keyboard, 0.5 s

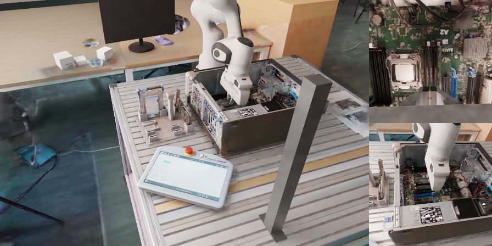R 210 733 1134, -12 99 -2, 32 2 -95, 1. Camera 812, 0 60 80, 100 0 0

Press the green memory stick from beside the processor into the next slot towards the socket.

> a1 f10 x1
